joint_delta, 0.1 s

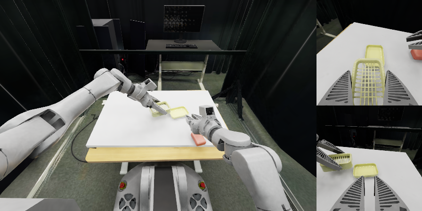R joints -96 -5 -7 -143 0 -57 3, 372 -149 98, 85 16 -50, 19 -98 1, 28. L joints 28 33 44 -85 -14 42 -52, 475 3 74, 25 -64 -72, -93 -36 0, 99. Base. Camera -112 26 604, 75 0 -66, 0 -100 0

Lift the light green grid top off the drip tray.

R519499490518499496500499 L521539481475492497491494
